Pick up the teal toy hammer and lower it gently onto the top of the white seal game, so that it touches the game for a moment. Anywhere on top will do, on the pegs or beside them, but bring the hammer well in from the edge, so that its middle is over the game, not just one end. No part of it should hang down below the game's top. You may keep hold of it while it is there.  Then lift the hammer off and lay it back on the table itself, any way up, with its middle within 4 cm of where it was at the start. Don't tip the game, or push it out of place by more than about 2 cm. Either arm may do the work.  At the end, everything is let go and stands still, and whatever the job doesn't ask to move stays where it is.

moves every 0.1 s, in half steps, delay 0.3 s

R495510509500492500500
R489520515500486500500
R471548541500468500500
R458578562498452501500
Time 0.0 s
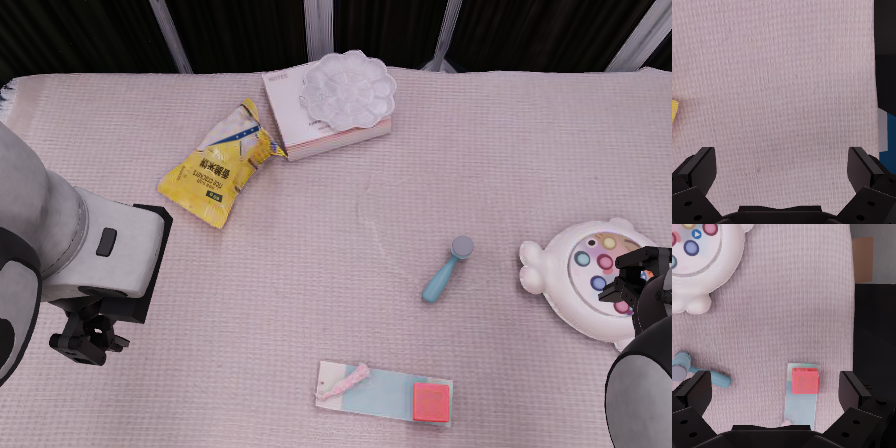C567 R567633271499600501492501400085e555549153 L443634282500600500489500401085e430549164

R439612586496436500500
R428638601496426500500
R424652614493418498500
R422656619493414498500
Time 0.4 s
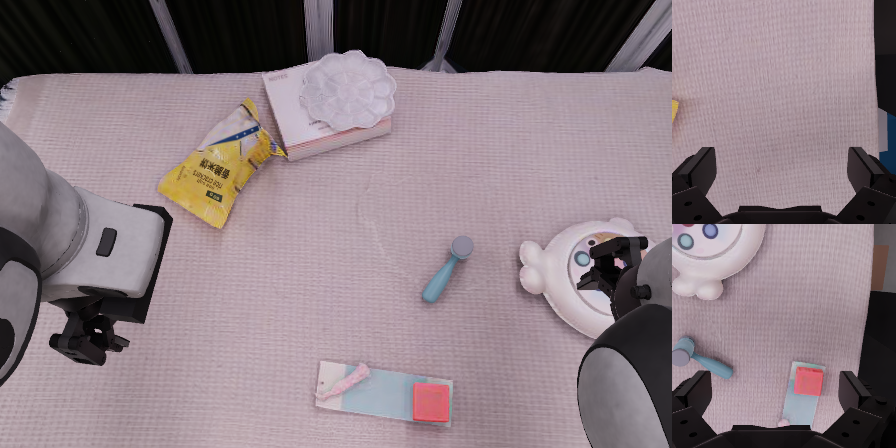C567 R562638278499600503511503401085e557546161 L443634282500600500489500401085e430549164

R427650621493414498500
R430642622493416498500
R442624609493428498500
R450610597495436498500
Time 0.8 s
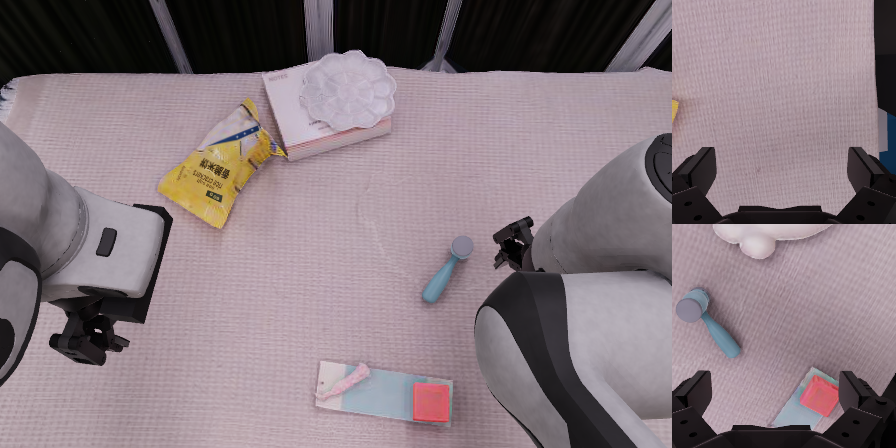C567 R551656290499600503546503411085e559542181 L443634282500600500489500401085e430549164

R464582577496454500500
R473560558497468499500
R485536538498482501500
R490520523500490500500
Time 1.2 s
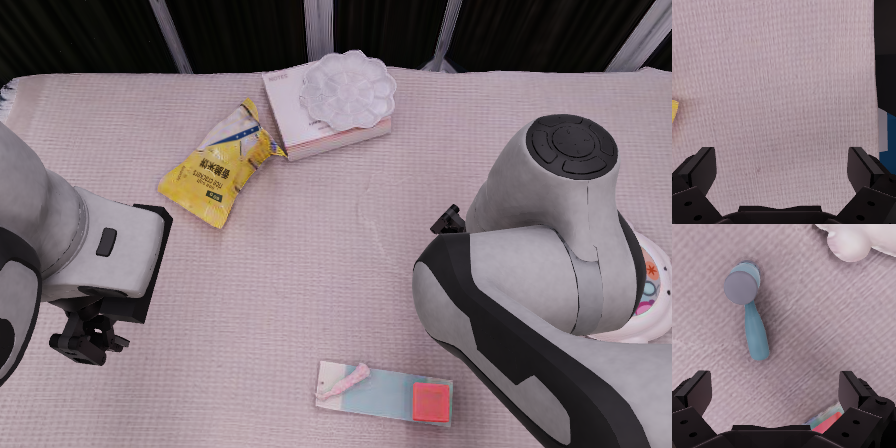C567 R543673304500600500574501433085e556543206 L443634282500600500489500401085e430549164

R495512515500494500500
R495510509
R496510506
R496512506
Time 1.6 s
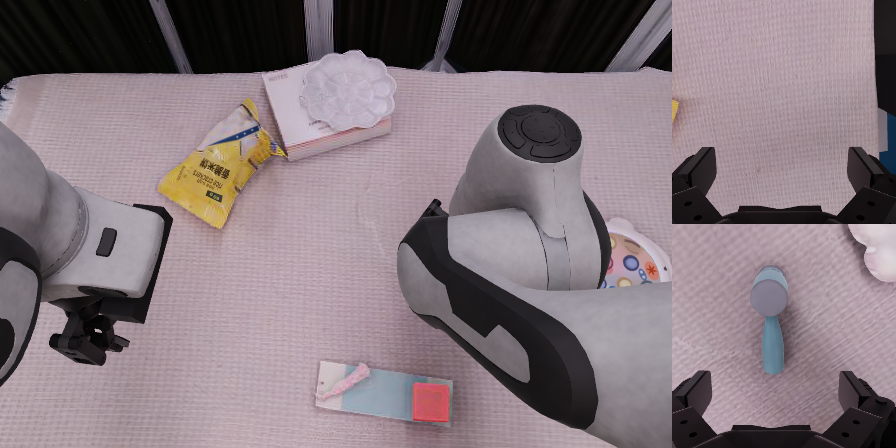C567 R541677309500600500580500440085e554545215 L443634282500600500489500401085e430549164

R496510506
R498510505
R500506504
hold
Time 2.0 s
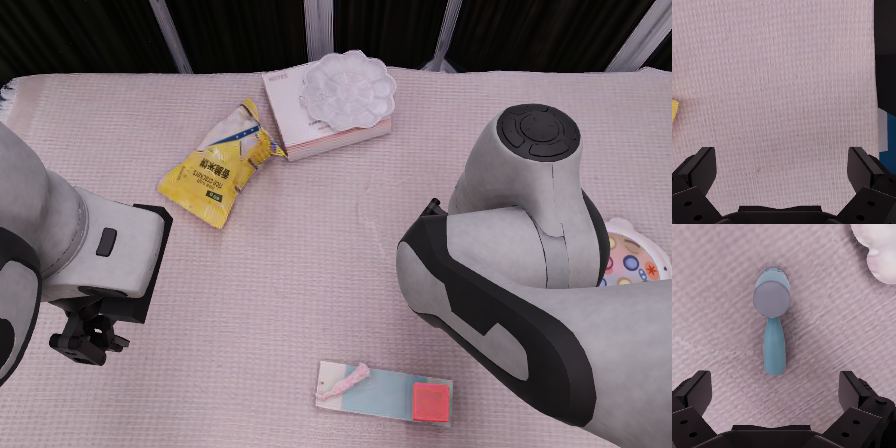C567 R540678309500600500581500441085e554545215 L443634282500600500489500401085e430549164

hold
hold
hold
hold
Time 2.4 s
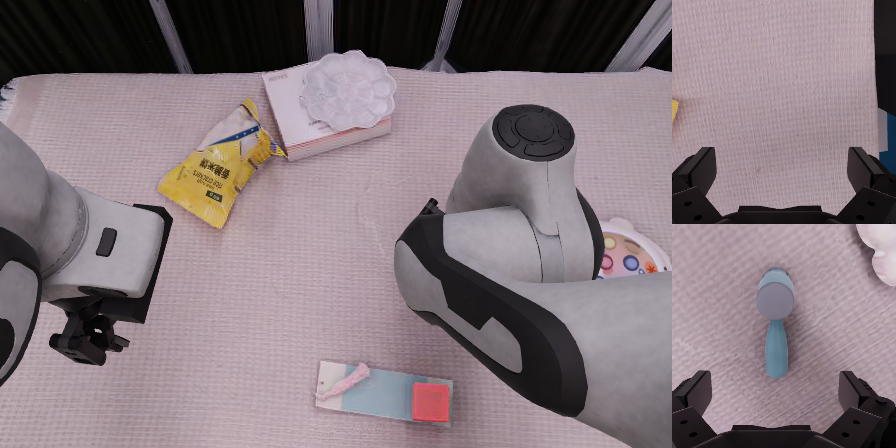C567 R540679310500600499581500442085e554546217 L443634282500600500489500401085e430549164

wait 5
R499512496500500500494
R493526494500500500494
R490566491500500500484
R485604489500500500488
R484624487498500501482
R487630490498500501491
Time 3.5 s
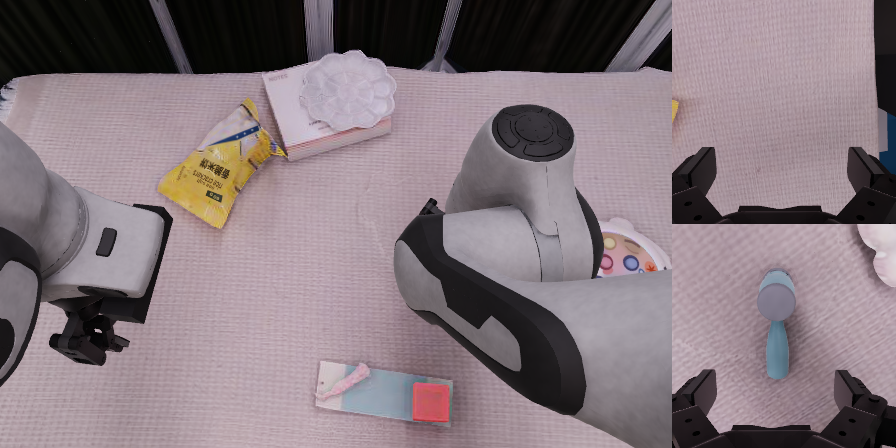C567 R540681310500600500581500442076e554547219 L443634282500600500489500401085e430549164

R490610495498502501491
R493588498
R493560503500502500460
R492540507500502500460
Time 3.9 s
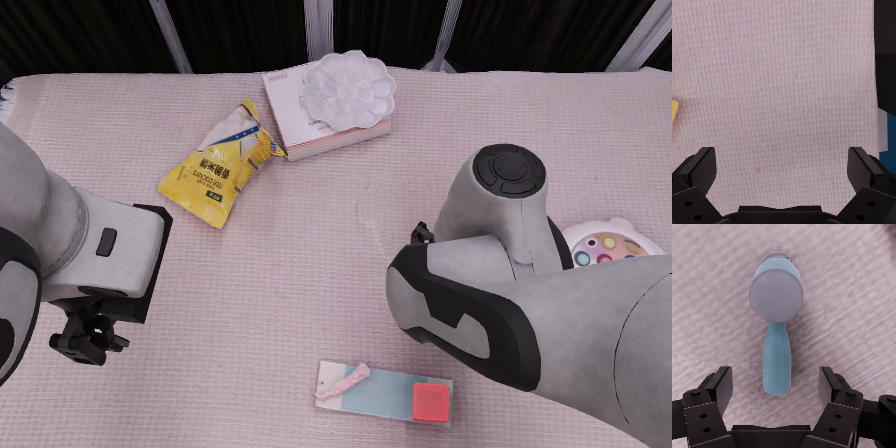C567 R539697308500600499582500443058e552551228 L443634282500600500489500401085e430549164

R493522509502502499460
R493512509502502499460
R492508507502502499460
R493506505500502500468
